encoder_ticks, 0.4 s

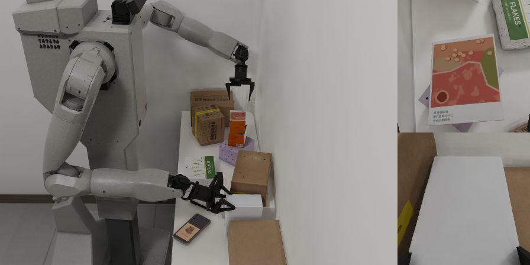R joints 23 -6 2 111 -4 -21 4, 499 -206 195, 91 12 -38, 13 -99 -1, 65. L joints 45 77 -66 -89 31 -5 67, 509 397 297, 0 -65 -76, -100 1 0, 89. Camera 505 -1542 1421, -8 82 -56, 100 10 0
2305,1981,2069,3316,2008,1808,2096,65,2561,2921,1294,1037,2406,1993,2809,89

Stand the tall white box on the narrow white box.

2394,1974,2059,3390,2006,1817,2097,58,2561,2921,1294,1037,2406,1993,2809,90
